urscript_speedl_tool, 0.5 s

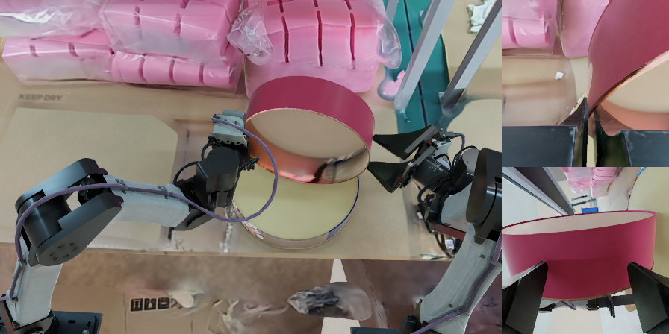R 243 797 457, -69 7 72, -2 99 -12, 87. L -38 795 504, 23 13 96, 97 -9 -22, 4. Camera 987, -2 88 47, 100 3 0

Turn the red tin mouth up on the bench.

speedl(in_tool([0.050, 0.002, -0.065, 0.00, 0.01, 0.00]), a=5) # right
rq_move(0) # right
speedl(in_tool([0.097, -0.029, 0.016, -0.02, -0.11, 0.09]), a=5) # left
rq_move(255) # left
